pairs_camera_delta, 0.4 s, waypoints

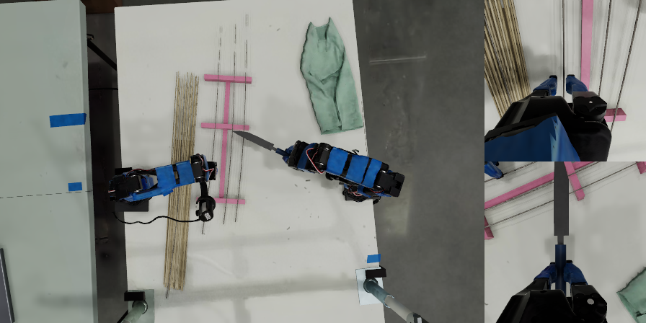R 126 -22 703, -28 -4 96, 44 -90 9, 15. L -92 27 760, 2 5 100, 99 10 -3, 18. Camera 809, 1 -6 -100

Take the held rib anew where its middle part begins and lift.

R: position x=+0 y=+0 z=+0 rotation rx=+0.0 ry=-0.1 rz=+0.0 grip=-15 | L: position x=+1 y=-43 z=+4 rotation rx=+0.2 ry=+0.0 rz=-1.3 grip=+1
